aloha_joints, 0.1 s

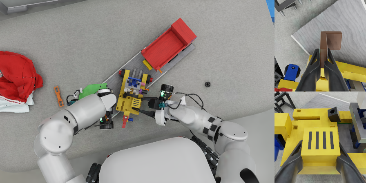R joints -32 -28 65 19 32 16 -13, 249 -9 51, 39 86 -32, 90 -43 -7, 30. L joints -92 22 -118 8 111 24 -57, 271 99 81, 0 12 -99, 99 -14 -2, 6. Camera 204 9 1023, 9 -3 -100, -22 -97 1
[-1.601, 0.385, -2.065, 0.147, 1.933, 0.426, -0.997, 0.14, -0.552, -0.483, 1.132, 0.335, 0.554, 0.279, -0.218, 0.73]

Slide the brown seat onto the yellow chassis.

[-1.632, 0.402, -2.059, -0.085, 1.986, 0.428, -1.059, 0.00, -0.552, -0.483, 1.132, 0.335, 0.554, 0.279, -0.218, 0.00]
